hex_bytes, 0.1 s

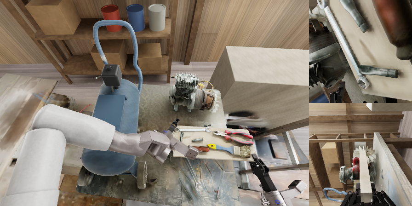R 449 700 141, -18 0 98, -1 100 0, 19. L 87 688 292, 33 73 61, -45 68 -57, 70. Camera 800, -2 84 54, 100 2 0

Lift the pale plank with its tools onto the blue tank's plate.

7DA7C7822800800800FFF7CB7DA7D9806814801000
